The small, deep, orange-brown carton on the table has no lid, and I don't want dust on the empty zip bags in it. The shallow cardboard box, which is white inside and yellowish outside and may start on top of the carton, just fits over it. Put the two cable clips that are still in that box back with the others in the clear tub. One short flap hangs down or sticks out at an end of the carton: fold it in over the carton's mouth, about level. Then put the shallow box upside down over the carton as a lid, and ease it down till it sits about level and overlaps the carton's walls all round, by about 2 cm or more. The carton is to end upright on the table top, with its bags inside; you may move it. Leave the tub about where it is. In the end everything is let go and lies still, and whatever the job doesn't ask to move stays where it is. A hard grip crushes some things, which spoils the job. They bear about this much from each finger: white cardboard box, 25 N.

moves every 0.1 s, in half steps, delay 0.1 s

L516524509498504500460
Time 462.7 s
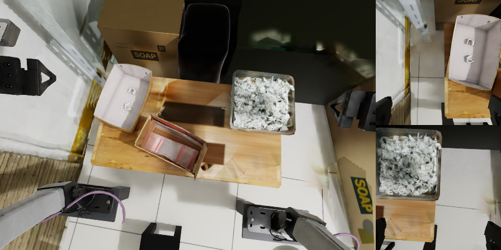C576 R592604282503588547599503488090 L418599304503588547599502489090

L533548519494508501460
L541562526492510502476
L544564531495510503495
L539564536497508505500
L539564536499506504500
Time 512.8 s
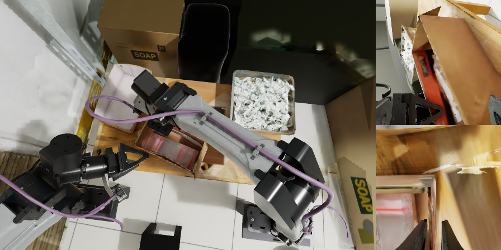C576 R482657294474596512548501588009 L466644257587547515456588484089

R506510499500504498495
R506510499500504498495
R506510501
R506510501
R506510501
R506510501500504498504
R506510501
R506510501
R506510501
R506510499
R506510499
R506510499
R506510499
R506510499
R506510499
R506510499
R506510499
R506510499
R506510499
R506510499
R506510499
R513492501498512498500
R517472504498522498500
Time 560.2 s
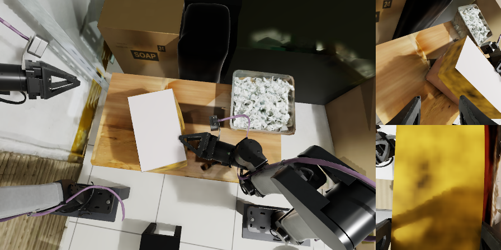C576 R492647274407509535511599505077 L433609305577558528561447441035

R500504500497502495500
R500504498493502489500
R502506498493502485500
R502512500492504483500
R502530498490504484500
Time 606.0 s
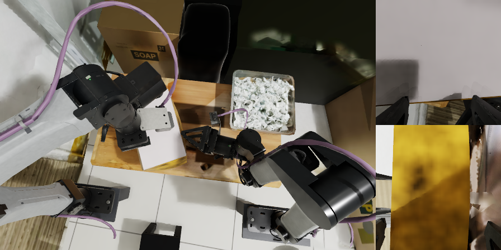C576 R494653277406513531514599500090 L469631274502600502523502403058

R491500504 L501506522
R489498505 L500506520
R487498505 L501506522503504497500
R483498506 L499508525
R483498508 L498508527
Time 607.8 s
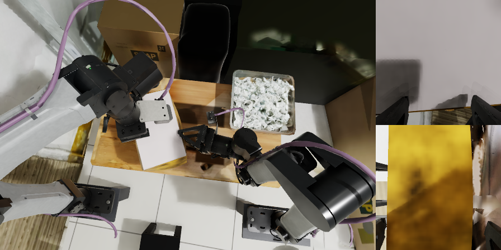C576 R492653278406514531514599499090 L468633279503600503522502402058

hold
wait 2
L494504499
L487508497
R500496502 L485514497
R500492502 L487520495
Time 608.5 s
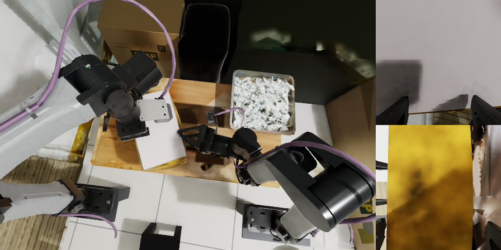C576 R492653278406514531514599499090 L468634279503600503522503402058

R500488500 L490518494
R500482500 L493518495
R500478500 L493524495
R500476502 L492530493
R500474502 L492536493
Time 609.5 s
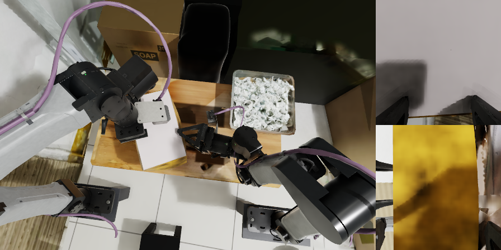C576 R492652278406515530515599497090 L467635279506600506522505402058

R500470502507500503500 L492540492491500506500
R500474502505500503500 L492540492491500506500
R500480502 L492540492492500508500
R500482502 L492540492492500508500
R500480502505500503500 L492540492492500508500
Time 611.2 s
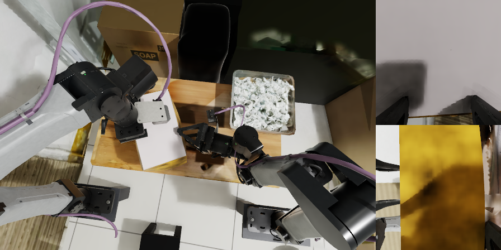C576 R492650278406516530515599497090 L467635279506600506522505402058

R500482502507500503500 L492540492492500508500
R500482502507500503500 L492540492492500508500
R500482502507500505500 L492540492492500508500
R500482502507500505500 L492540492491500506500
R500484502507500505500 L492540492491500506500
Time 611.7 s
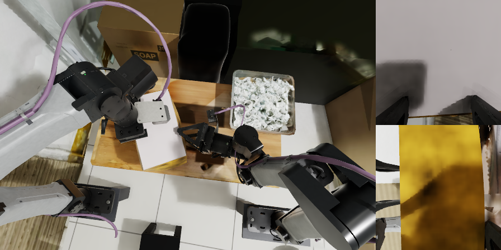C576 R492650278406516531516599496090 L467635279506600506522505402058

R500484502507500505500 L492540492492500508500
R500484502507500505500 L492540492493500508500
R498484502507500505500 L492540492492500508500
R498484502507500505500 L492540492492500508500
R498484502507500505500 L492540492492500508500
R500484502507500505500 L492540492492500508500
R498484502507500505500 L492540492492500508500
R498484502507500505500 L492540492493500508500
R498480500507500503500 L496544493492500508500
R498478500507500503500 L499546494492500508500
R498474500507500503500 L503550495492500508500
R498472500507500505500 L507552496493500506500
R496472501507500505500 L507552496493500506500
R496470501507500505500 L508552498493498506500
R496466499509500504500 L508552498493498506500
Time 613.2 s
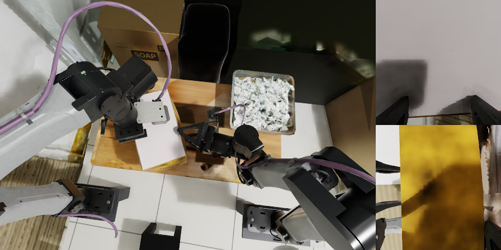C576 R492649278407517532517598495090 L467635279505600506522505402058

R494464499510498506500 L508552498493498504500
R494466499510498506500 L510550498493498504500
R493476497508496507500 L512550499493500504500
R493488497505496503500 L512550499492500502500
R493492495 L512550499492500502500
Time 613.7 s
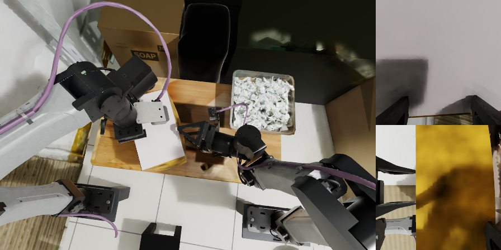C576 R492646279407515533515599498090 L466635279504600506522505403058

R493492495 L512550499492500502500
R493494495 L512550499494500501500
R495494495 L512550499494498501500
R495494495 L512550499492498502500
R495494495 L512550499492500502500
R493494495 L512550499494500501500
R495494495 L512550499492500502500
R495494495 L512550499492500502500
R495494495 L512550499492500502500
R495494495 L512550499492500502500
R495494495 L512550499492500502500
R495494495 L512550497492500502500
R495494495 L512550497494500501500
R495494495 L512550499492500502500
R495494495 L512550499492498502500
R495494497 L512550499492498502500
R495496497 L512550497492500502500
R495496497 L512550499494500501500
R495496497 L514550499494500501500
R495496497 L514550499494500501500
R495496497 L512550499492500502500
R495496497 L512554499492500502500
R495496497 L512558499494500501500
R495498497 L512562499494500501500
R495498497 L512566499492498502500
R495498497 L512570499492498502500
R496498499 L512574499492500502500
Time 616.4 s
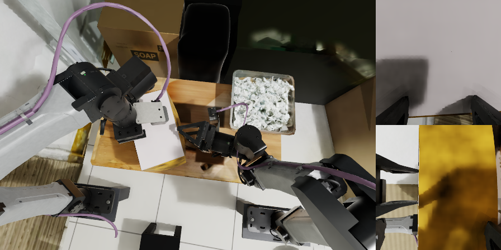C576 R492645279406514533514599499090 L466635279504600506522505403058

R498500498 L514572499494500501500
R498500498 L515570501494500501500
L517568502
L517566502494500501500
L517566502494500501500
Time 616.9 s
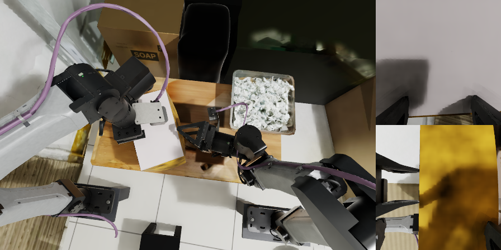C576 R492645278406513532514599500090 L465635279504600507522506403058

L517566502494498501500
L517566502494498501500
L517566502494498501500
R506504499 L515556501494500501500
R512506499 L513546501494500501500
R522508497 L508542498492498502500
R532510495 L506536499492498502500
R542514495 L505532497492500502500
R549520491493504497500 L505524493492500502500
R556520494490508494500 L500516492493500504500
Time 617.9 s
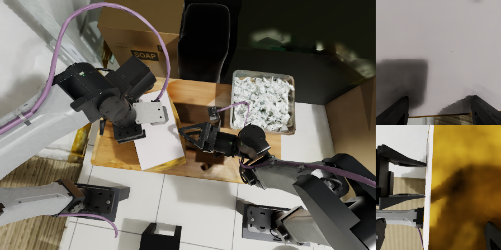C576 R494642277404509527510599504090 L466635279506600506522505403058

R560520495490510492500 L495508489493500506500
R560514495488510490500 L493492489493500506500
R561516497485510489500 L492478490493500506500
R556522496481510488500 L483454487495500505500
R554526494477510487500 L477436487
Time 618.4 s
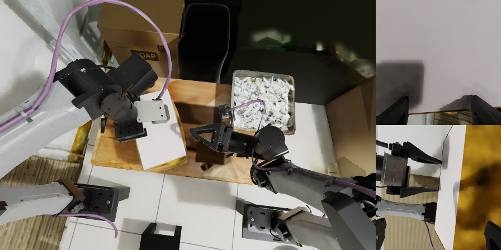C576 R501633276404504527507599511090 L467633279505600505522504402058

R546534494473510488500 L461430482
R540538495473512488500 L452432478495500505500
R533546499470512486500 L449440474495500505500
R529552502473512488500 L462454476
R528554506473514488500 L464466475
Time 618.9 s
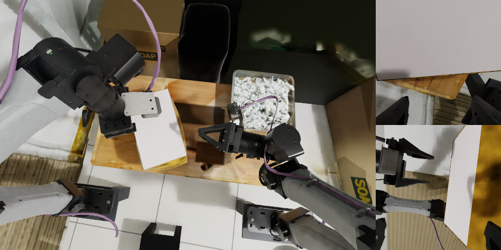C576 R505629274404505526508599511090 L462621279504600504522503403058

R526552508475514489500 L464472477
R525548509477514489500 L463474482
R525544509479514490500 L467472483
R525544509479514490500 L472474484
R525544511481514490500 L476476485
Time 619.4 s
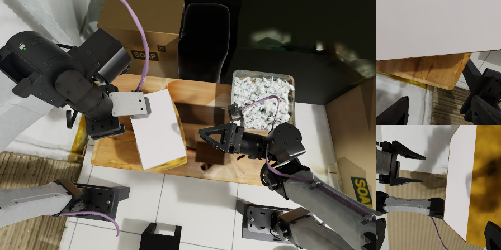C576 R505630273404507526509599508090 L457618277503600502522502403058

R525542511481514490500 L476478485
R523542511481514490500 L477478487
R523540511482514492500 L479480486
R521542514482514492500 L485482489
R521542514482516492500 L489486488
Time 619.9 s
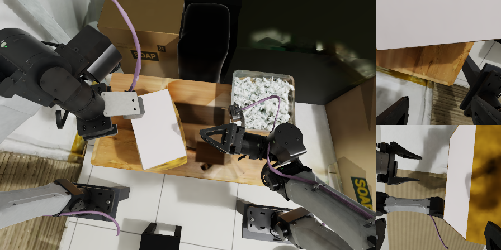C576 R506629273404507525509599508090 L455617277503600502522501402058

R521542514482516492500 L492488490
R521542514482516492500 L492488490
R521542514482516492500 L492488490
R521542514482516492500 L492488490
R521542514482516492500 L492488492
R519540510482514492500 L492488492
R514534507486510493500 L492490492
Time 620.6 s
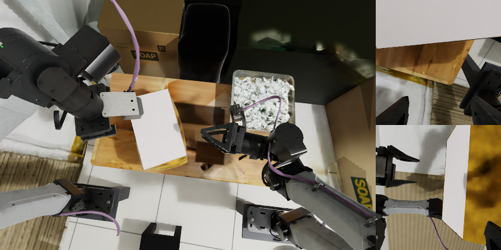C576 R507632274405510528511599504090 L454616276503600502522502402058

R509522504491506496500 L492492493
R507514503495504497500 L494494493
R505512503495504497500 L494494493
R504512501495504497500 L494494493
R504512501 L494494493
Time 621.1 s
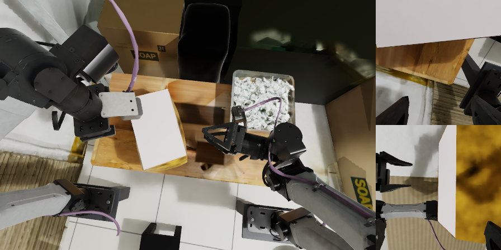C576 R508633274405512529512599501090 L454616276503600503522502402058

R504510501 L494494493
R504508501 L495494495
R504508501 L495498495
R504508501 L495500495
R504508501 L495500497
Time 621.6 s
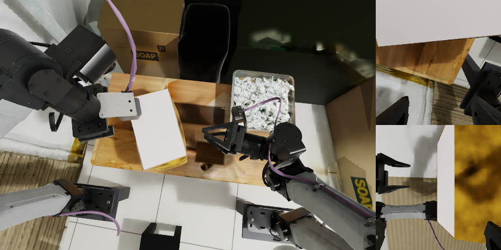C576 R508634275405512530513599500090 L454615276504600504522503402058

R504508501 L495500497
R502506500 L495500497
R502506500 L497500497
R502506500 L497500497
R502506500 L497500497
R502506500 L497500497
R502506500 L497500497
R502506500 L497500497
R502506500 L497500497
R502506500 L497500497
R502504500 L495500497
L495500497
L495500495
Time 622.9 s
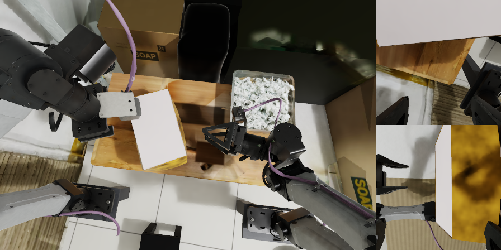C576 R508635274406513530513599499090 L454615276504600504522503402058

L497500495
L495500495
L495500495
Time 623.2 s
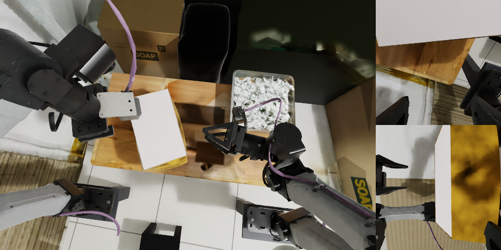C576 R508635275406513531514599499090 L454615276504600504522503402058

done
